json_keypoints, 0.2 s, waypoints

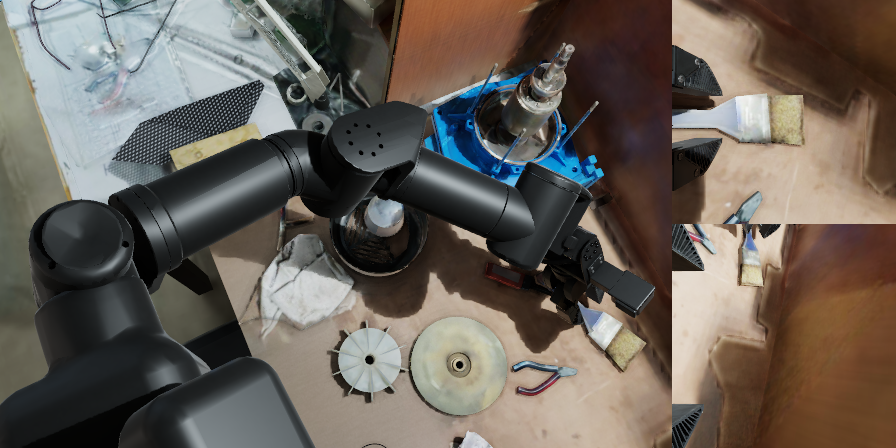R 485 -321 183, 78 24 -58, 29 -96 -1, 108. L 606 -28 23, 27 -46 -84, -92 -39 -8, 41. Camera 171 21 1064, 10 23 -97, 91 -41 0
{"right": {"points": [391.8, -350.0, 252.5, 466.2, -259.5, 183.4, 503.6, -381.9, 181.8]}, "left": {"points": [573.3, 27.5, 124.7, 577.7, -40.0, 20.9, 633.8, -15.8, 25.6]}}

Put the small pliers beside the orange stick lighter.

{"left": {"points": [573.0, 26.3, 124.2, 576.8, -41.5, 20.4, 633.9, -17.0, 25.2]}}
